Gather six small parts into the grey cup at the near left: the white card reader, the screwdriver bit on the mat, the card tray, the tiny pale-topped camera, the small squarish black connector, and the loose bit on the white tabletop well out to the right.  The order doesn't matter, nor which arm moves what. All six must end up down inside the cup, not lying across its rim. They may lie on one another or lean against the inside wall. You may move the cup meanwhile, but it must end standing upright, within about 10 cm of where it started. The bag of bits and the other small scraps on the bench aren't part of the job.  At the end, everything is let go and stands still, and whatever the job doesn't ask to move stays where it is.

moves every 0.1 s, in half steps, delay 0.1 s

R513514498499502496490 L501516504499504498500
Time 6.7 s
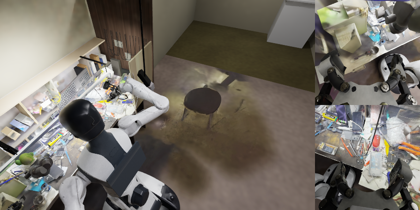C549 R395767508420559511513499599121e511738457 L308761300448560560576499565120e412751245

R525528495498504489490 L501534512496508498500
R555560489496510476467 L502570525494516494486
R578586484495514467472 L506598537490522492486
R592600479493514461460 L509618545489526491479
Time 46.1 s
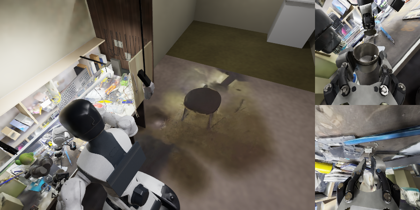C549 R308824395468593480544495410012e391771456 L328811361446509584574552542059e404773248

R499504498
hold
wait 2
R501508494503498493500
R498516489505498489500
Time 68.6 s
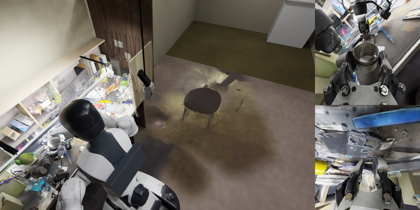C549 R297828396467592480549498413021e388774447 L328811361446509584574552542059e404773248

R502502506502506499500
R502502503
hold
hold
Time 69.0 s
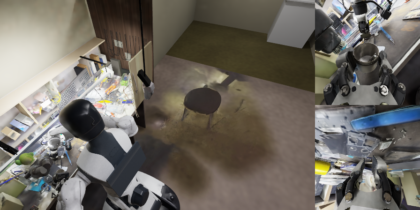C549 R297828396467593482545499411018e388774447 L328811361446509584574552542059e404773248

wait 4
R500502500501510497500
R498502497500520493500
R497502492499522491500
R498502489497520492500
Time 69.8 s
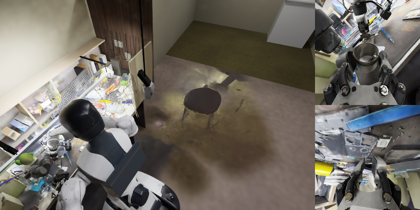C549 R297828397468594485537498407018e387774445 L328811361446509584574552542059e404773248

R498502489498510497492
R499502491499502498492
R500502493499500498494
R502500492
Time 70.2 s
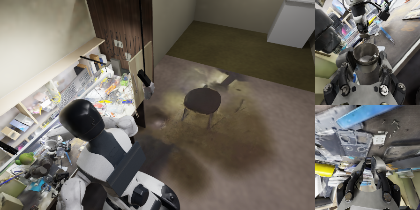C549 R296828396470594487530497405014e386773443 L328811361446509584574552542059e404773248

R503500493
R503502493
R501502494498500501507
R501500494
R502500499
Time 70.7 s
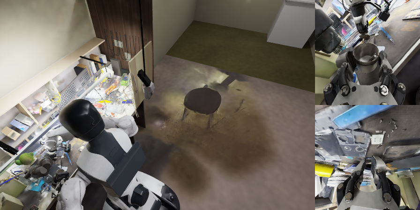C549 R296828395469594487530496405013e386773443 L328811361446509584574552542059e404773248

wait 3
R498498501
R498494501498500504500
R506482501496500512500
R510470501495500518500
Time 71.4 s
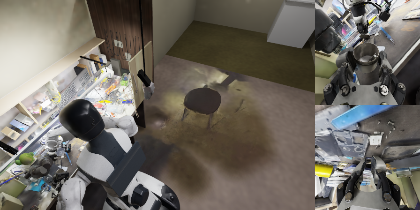C549 R297828395468594486530496405013e386774444 L328811361446509584574552542059e404773248

R513468498497500517500
R513470498497500514500
R507480500498498508500e510494525
R500488500e503490512
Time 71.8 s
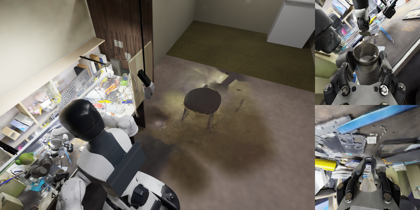C549 R300823395460590483530496405013e390776451 L328811361446509584574552542059e404773248

R497494502
R496494501
R496494501
R496494501
R497494499
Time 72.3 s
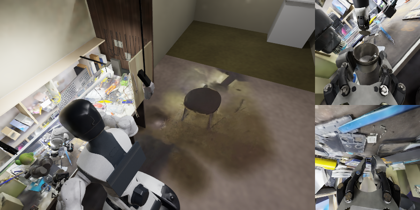C549 R300823395459590483531496405013e390775452 L328811361446509584574552542059e404773248

hold
hold
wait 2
R509488496498494504500
R518476495497486507500
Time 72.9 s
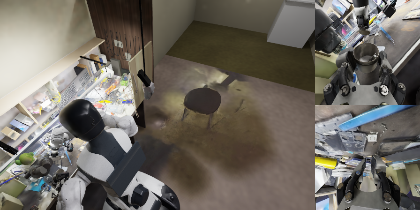C549 R300822395458589483531496405013e391775453 L328811361446509584574552542059e404773248

R544460483495476511500
R567448467495470513500
R584452446495470511500
R593460435497474509500
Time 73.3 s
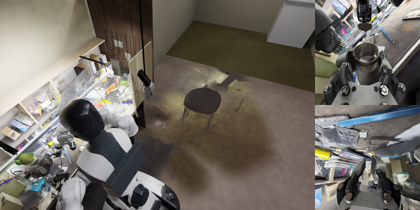C549 R310813390455585473547497412013e395776460 L328811361446509584574552542059e404773248

R598464427496474508500
R598464427496474508500
R581472416494480509500
R567480407494486509500
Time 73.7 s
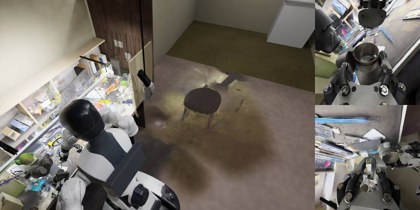C549 R328806375455582463562498421013e398777462 L328811361446509584574552542059e404773248

R532506418496490505500e478498471
R504526437498494504500e480502470
R490530471
R493524486
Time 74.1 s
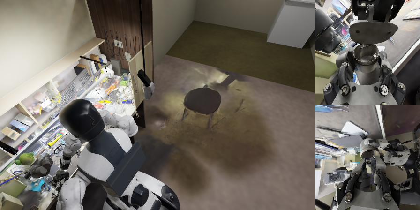C549 R333807361454579459566499425013e395777458 L328811361446509584574552542059e404773248

R495514496499500498514
R499506498499500498508
hold
hold
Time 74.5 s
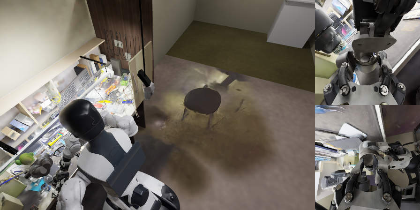C549 R332809360454579459566499425023e395778457 L328811361446509584574552542059e404773248

hold
hold
hold
hold
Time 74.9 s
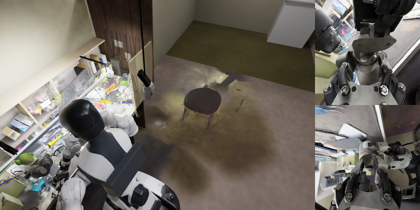C549 R332809360454579459566499425022e395778457 L328811361446509584574552542059e404773248

R507488503
R514474507
R508472548503502498486
R496478584507504493486
R469506608515514483490
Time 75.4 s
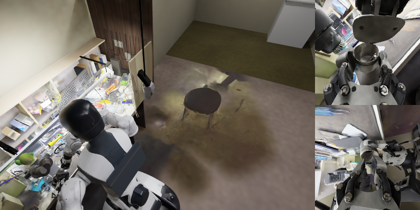C549 R335806365456580459566498425012e395776459 L328811361446509584574552542059e404773248

R450530608520524477500
R439546606523530470500
R438550602524530467500
R441554581517534472500e471468471
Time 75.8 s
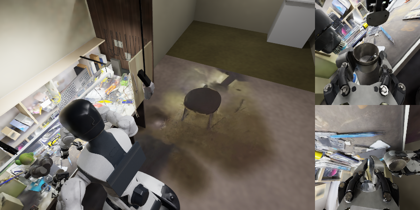C549 R326812387467592477553498415003e395771462 L328811361446509584574552542059e404773248

R445560566513538477500e472480466
R464552539507532486500
R478538517504524495500
R491520504502512499500
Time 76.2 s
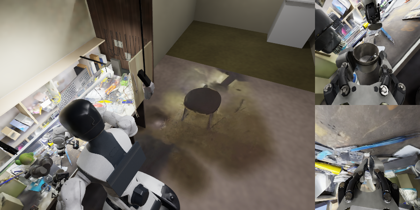C549 R316822398477597490531498405003e391768456 L328811361446509584574552542059e404773248

R497508499
hold
hold
hold
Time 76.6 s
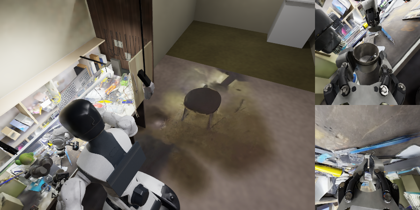C549 R316824398477597491528498404003e390769455 L328811361446509584574552542059e404773248

hold
R501508504500508500500
R502516506500516500500
R502518503500510500500
R503516501
R498510501500498500500
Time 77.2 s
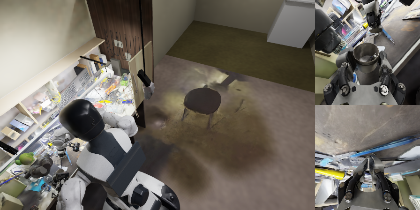C549 R316827398477597493522498402003e390770455 L328811361446509584574552542059e404773248

R496508501500496500500
R491504497500494500500
R488504493500492500500
R486502493500490500500
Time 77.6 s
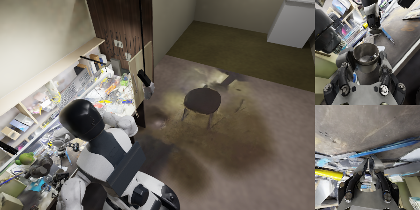C549 R315828398477597492525498403003e390770454 L328811361446509584574552542059e404773248

R483502492500490500500
R488502493
R493502497
hold
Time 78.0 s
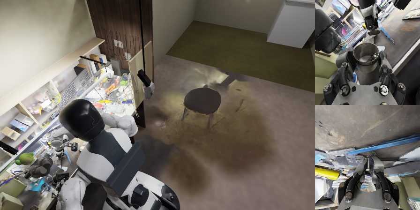C549 R312828397477597491530498405003e389770452 L328811361446509584574552542059e404773248

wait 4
R502498499
R503494501
R513496505500508500500
R521498510500516500500
R516504509500510500500
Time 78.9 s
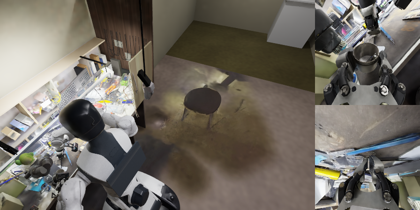C549 R314827397477597492526498403003e389770453 L328811361446509584574552542059e404773248

R505506504
R497504502501498502500
R493502500
R487502499501496504500
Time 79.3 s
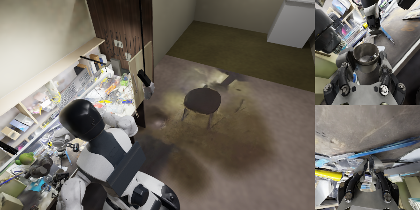C549 R315828397477597492525498403003e390771454 L328811361446509584574552542059e404773248

R483500497498494508500
R483500497498496508500
R481500496497496507500
R481500496499496506500
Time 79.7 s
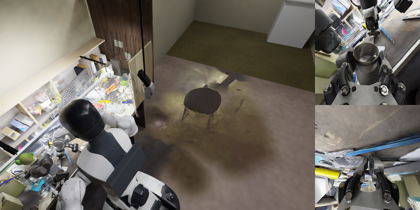C549 R312828396472596490528498404002e390771454 L328811361446509584574552542059e404773248

R482500498499496503500
R488500501
R494500502
hold
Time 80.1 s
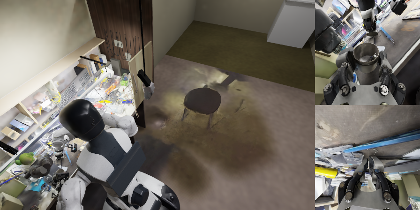C549 R309828396471595489531498405002e389772453 L328811361446509584574552542059e404773248

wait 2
R491500501
R484500501499498503500
R479500502
R479500502
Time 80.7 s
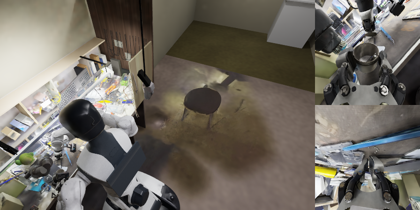C549 R307828395471595488532498405002e389771452 L328811361446509584574552542059e404773248

R478500503501498502500
R478500503
R478500503499498503500
R479500505
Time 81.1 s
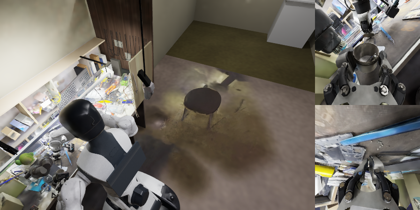C549 R304828395470595488534499406002e388771449 L328811361446509584574552542059e404773248

R487494506498500504500
R496486505497500507500e509512510
R492486503497498507519e508514509
R488490496494496506519
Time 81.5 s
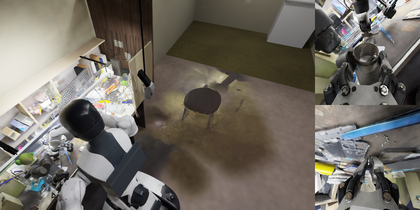C549 R301827395467593486535499406005e388772449 L328811361446509584574552542059e404773248

R483492497494494506512
R483492497494494506500
R489494502
R497496502
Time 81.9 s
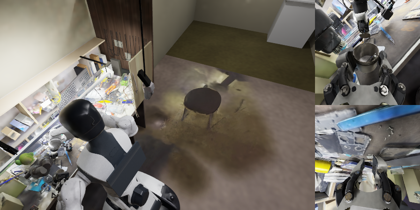C549 R298826394464591482539497408020e388773449 L328811361446509584574552542059e404773248

hold
hold
hold
hold
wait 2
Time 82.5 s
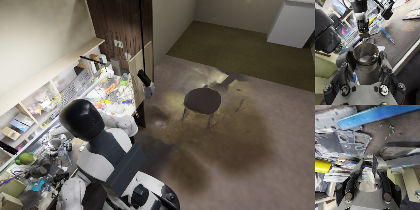C549 R298826394464591481539497408020e388773449 L328811361446509584574552542059e404773248

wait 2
R500500500501494502505
R501500497501486502505
R500502493501474504500
R500502493501466504500
R501504497499474503500
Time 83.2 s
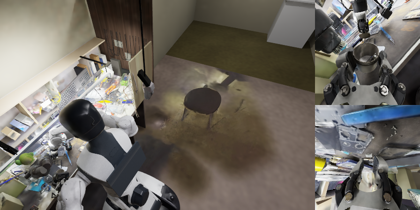C549 R298826393465591476552498415024e389773450 L328811361446509584574552542059e404773248

R499502498499482503500e503512498
R500508500503492498500e497510488
R502512499504500492500
R501510494504500495500
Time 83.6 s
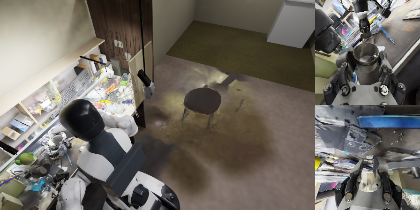C549 R299827393468591474561498421024e389774450 L328811361446509584574552542059e404773248

R499510496503498498500
R499508498
R499504498
hold
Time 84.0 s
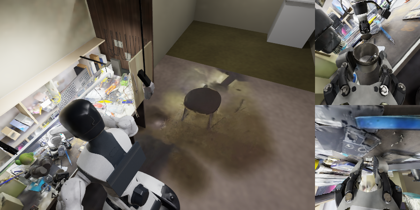C549 R299828393470592475561498421024e388774448 L328811361446509584574552542059e404773248

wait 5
R500502500501506497500
R497502499499512496500
R497502499499516496495
R498502501499516496495
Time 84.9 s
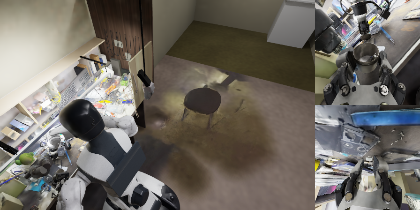C549 R298828393470592477557498418024e387773447 L328811361446509584574552542059e404773248

R500502500501508497476
R502502499501502497479
R502500499500500500486
R502500499500500500486
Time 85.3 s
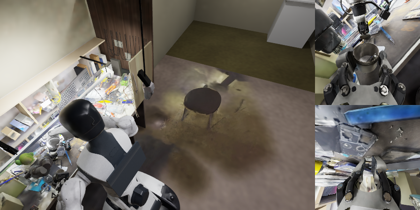C549 R298828393470593479552498415015e387773445 L328811361446509584574552542059e404773248

R503502501500500500486
hold
hold
hold
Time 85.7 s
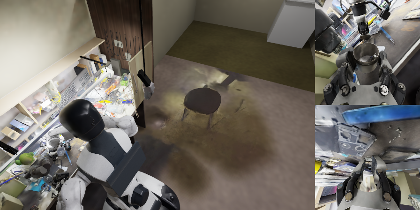C549 R298828393470593479553498415015e387773446 L328811361446509584574552542059e404773248

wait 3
R500496500498500501490
R500494500496500505490
R501490502496500505490
R501488502496500505490
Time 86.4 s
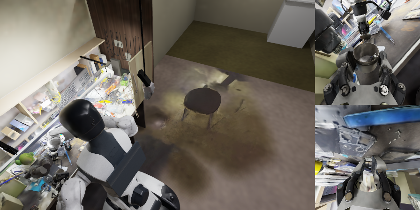C549 R298828393468592478553497415015e387774447 L328811361446509584574552542059e404773248

R500488500
R498492497
R498494497
R498494497
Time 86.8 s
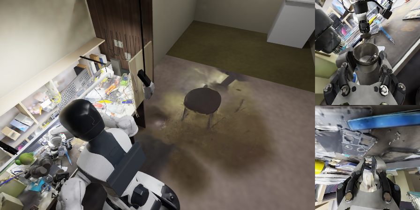C549 R299827394467592477552497415015e389774449 L328811361446509584574552542059e404773248

R497494495
R497494495
R498494497
R499496498
R499496498
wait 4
R511488498497498507490
R522476497493496512490
R548460489488494515490
R568446476486490519490
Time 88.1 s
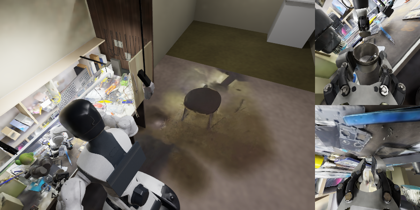C549 R301822392462588473554498416015e391776453 L328811361446509584574552542059e404773248

R586444452491488516490
R594450439496488508490
R596450428496486505490
R594450432496488505490
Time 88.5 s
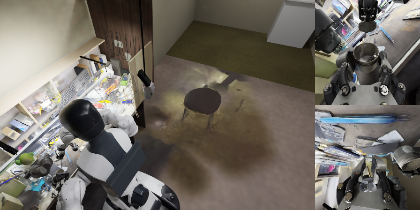C549 R318811382456583465561498420015e397778461 L328811361446509584574552542059e404773248

R583460420496490508490
R568468408496492508490
R536500418496492505490e475490471
R505526436498496504490e478496471
